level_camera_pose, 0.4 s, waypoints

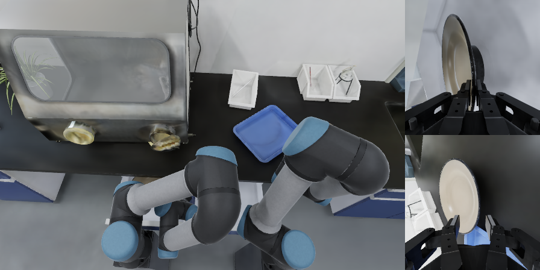R 537 953 540, 58 64 50, -49 77 -42, 40. L -187 1186 368, -60 64 48, 50 77 -39, 7. Camera 1069, 2 85 53, 100 -2 0
R634738385558564550451577458040 L453796342440564548550577461007

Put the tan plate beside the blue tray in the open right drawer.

R639746388563555554458583464040 L454797341441567546552574458040
